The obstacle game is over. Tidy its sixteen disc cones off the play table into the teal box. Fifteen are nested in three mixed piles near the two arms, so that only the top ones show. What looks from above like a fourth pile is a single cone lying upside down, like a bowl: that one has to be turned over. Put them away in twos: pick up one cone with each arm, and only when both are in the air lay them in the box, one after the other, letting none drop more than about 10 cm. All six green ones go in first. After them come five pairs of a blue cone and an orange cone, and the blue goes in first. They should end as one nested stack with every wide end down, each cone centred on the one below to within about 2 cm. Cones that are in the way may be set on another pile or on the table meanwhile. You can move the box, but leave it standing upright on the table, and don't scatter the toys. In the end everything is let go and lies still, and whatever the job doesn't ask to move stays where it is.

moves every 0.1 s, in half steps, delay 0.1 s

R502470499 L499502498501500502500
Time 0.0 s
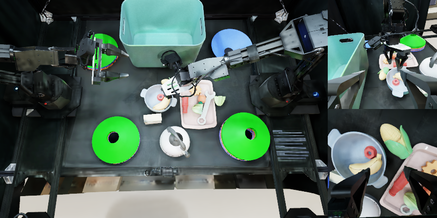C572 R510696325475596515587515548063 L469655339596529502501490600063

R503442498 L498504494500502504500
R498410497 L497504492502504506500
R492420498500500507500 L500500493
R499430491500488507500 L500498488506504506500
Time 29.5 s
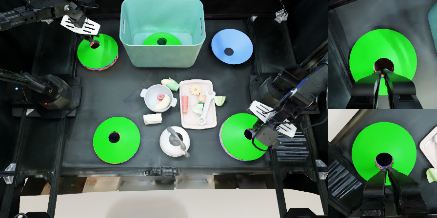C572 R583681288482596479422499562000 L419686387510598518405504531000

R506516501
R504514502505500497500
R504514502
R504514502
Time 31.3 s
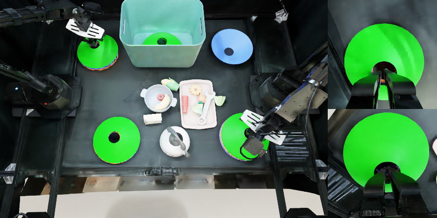C572 R583694288491599491422499562000 L419694387506599511405502531000

R499504498502498499540 L505506504500500500540
R500502500502498499540 L503502505500500500540
R499498498500498500540 L502500503500500500535
R499498498500500500540 L501502502500500500533
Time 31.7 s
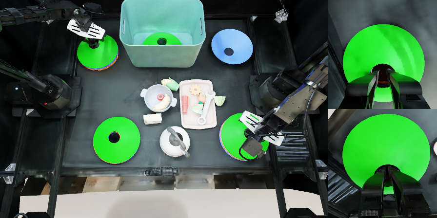C572 R583695287491599491421499562004 L419695387506599511405502531011

R500498500500500500540 L502500503500500500532
R499498498500500500539 L502500503500500500532
R498494497498500501539 L503498501502500499532
R498492497497500502539 L501494502502500499532
R498490497497500502539 L502490503503500498532
R497488495496500505539 L501490502503500498532
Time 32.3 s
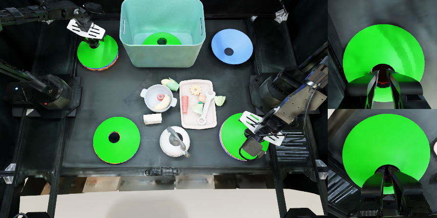C572 R583695287491599491421499562005 L419695387506599511405502531012

R495486496496500505539 L502486503503500498532
R498488497495500503539 L501486502503500498532
R495488496495500503539 L501486502503500498532
R496488498495500503539 L501488502503500498532
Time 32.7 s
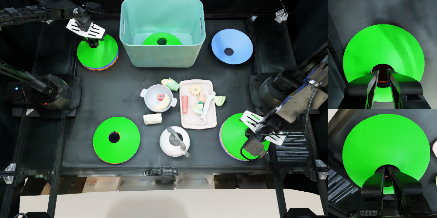C572 R583694287490599490421499561005 L420694387506599512405502531012

R496488498495502503539 L501488502503500498532
R496488498495502503539 L501488502503500498532
R497490499497500502539 L501488502503500498532
R497490499497502502539 L501488502503500498532
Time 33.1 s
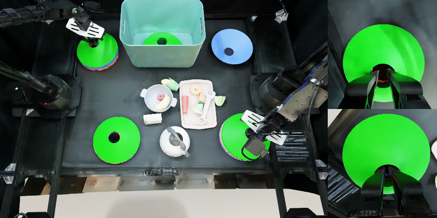C572 R583693287489599488421499561005 L420693387507599513405503531012

R497488499498502504539 L500488500503500498532
R496486498496502505539 L500486500503500498532
R496476498497502502539 L500476500502500499532
R496466498497500502539 L500466500502500499532
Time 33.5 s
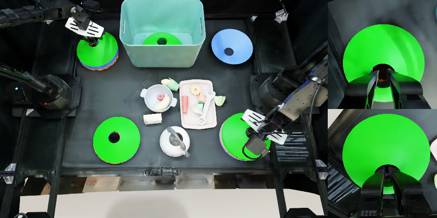C572 R583691287489599488421498561005 L420692387508599514405503531012

R491428501497500502539 L504424502502500499532
R488394503497500502539 L506390501502500499532
R479390516497518502539 L513370501502512499532
R474400526497532502539 L518368498500524500532
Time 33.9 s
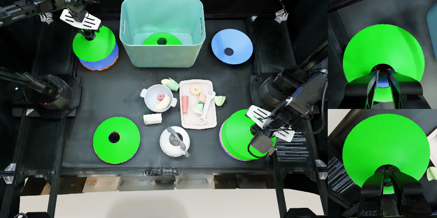C572 R583680288489599488421499561005 L420679388507599514405502532012

R467412538498540501539 L524368497500532500532
R461416544499542503539 L526368496500534500532
R459416547499544503539 L528366496499534498532
R459416547499544503539 L528366496497532499532
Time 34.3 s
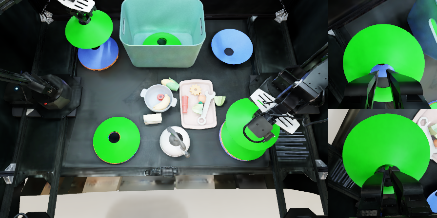C572 R579665294487599491437499577005 L423656388508599512412502548012

R462422545498542501539 L520416494498520501532
R468432539498536501539 L513462494500510500532
R474444533499530503539 L508488497500506500532
R481464519499518503539 L505494497500504500532
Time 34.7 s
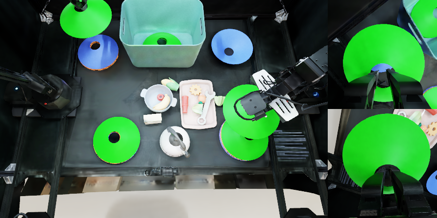C572 R574653301486599495456499590005 L425643388509599510417502556012

R485470517499516503539 L505496497500504500532
R485472517498516501539 L505496497500504500532
R483470518499516503539 L503498498500502500532
R484474515499514503539 L502498499500500500532
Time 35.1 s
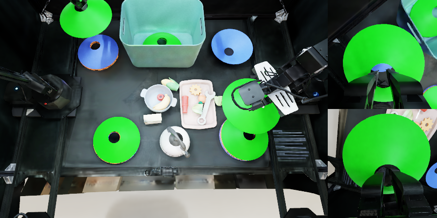C572 R573649303486599496464499593005 L426643388509599510418502557012

R486476511499512503539 L502498499500500500532
R488478510499512503539 L500500500500500500532
R488478510499510503539 L501500502500500500531
R489480512499510503539 L501500502500500500531
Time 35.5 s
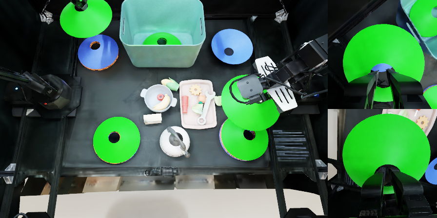C572 R572646305486599497469499595006 L426643388509599510418502558012

R489482512499510503539 L500500500499500498531
R491488508499508503539 L500500500501500497531
R492492505499506503539 L500500500500500500531
R493492504499504503539 L497500499500500500531
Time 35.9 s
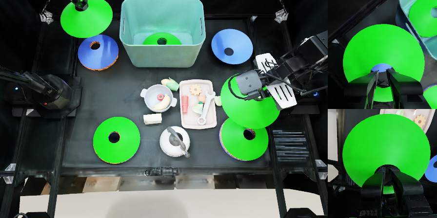C572 R571644305486599498472499596006 L426643388510599510418502558012

R493492504499504503539 L497502499500500500531
R495492503499504503539 L497500499500500500531
R495494503499504503539 L499500498500500500531
R495494503499502503539 L497500499500500500531
R497496502499500503539 L497500499500500500531
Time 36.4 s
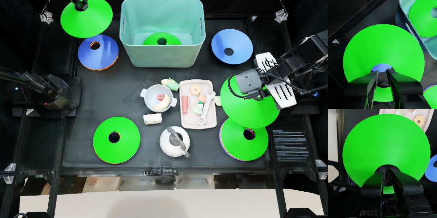C572 R570644306486599498474498596006 L426643388510599510419502558012

R498498501498500501539 L499500498500498500531
R500498500498500501539 L497500499500498500531
R500498500498500501539 L499502498500500500531
R502500499500500500539 L499502498500500500531
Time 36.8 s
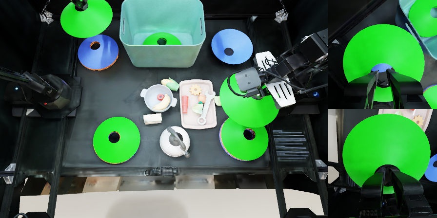C572 R570643306485599498475498597006 L426643388510599510419502558012

R502500499500498500539 L500500500500498500531
R499500498500498500539 L501500502500500500531
R502500499500500500539 L501498502500500500531
R494500509500502500539 L530500502500506500531
R487500520500506500539 L562498504500512500531
R479500527500508500539 L585500503500518500531
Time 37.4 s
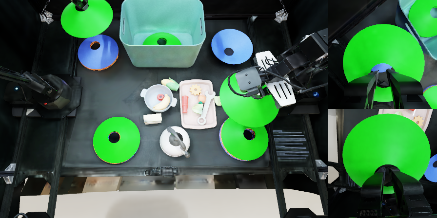C572 R570643307485599498475499597006 L428643388510599509419502559012

R484500520500506500539 L563498503502514499531
R484502520500506500539 L563498503502512499531
R482502521500506500539 L573496506502512499531
R479502527499508498539 L588498504500516500531
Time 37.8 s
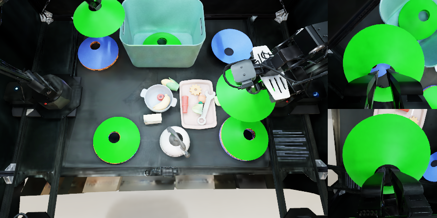C572 R567643311484599498479498598006 L440643389510599509424502565012

R483500518499506498539 L565498501500514500531
R484500520500506500539 L562498501500512500531
R482502521502506499539 L571496504500514500531
R478502528502508499539 L584496501500516500531
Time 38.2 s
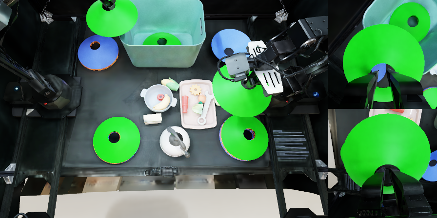C572 R564643314484599499482499598006 L452643390511599508430502571012

R484502520500506500539 L564496497502514499531
R484500520500506500539 L563496498502514499531
R482502523500508500539 L572494502501516497531
R479502527499508498539 L584496501500518500531
